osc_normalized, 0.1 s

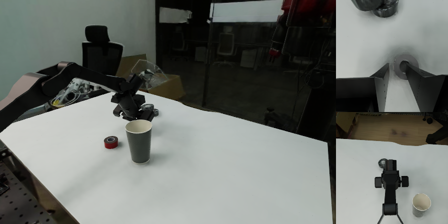R 617 56 24, 48 4 -88, 10 -100 1, 27. Camera 78 -471 432, 75 51 -43, 57 -82 1

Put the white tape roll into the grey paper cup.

[0.007, 0.002, -0.005, 0.000, 0.000, 0.000, 0.39]
